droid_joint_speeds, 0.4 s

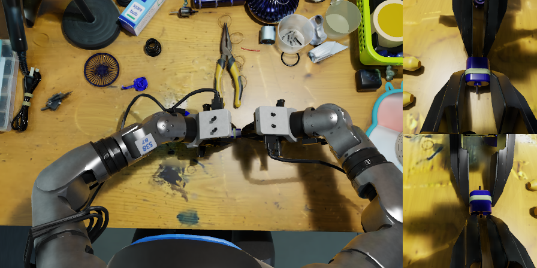R joints -46 -52 59 26 34 -16 58, 249 -91 23, -5 77 -64, 100 6 -1, 9. L joints -54 36 -68 9 -36 15 -26, 247 -61 15, 4 -81 -58, -100 -6 1, 22. Camera 137 -1 714, 15 0 -99, 3 -100 0

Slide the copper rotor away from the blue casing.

[0.00, 0.01, 0.00, 0.02, 0.00, -0.01, 0.01, 0.88, 0.00, 0.00, 0.00, 0.00, 0.00, 0.00, 0.00, 0.87]
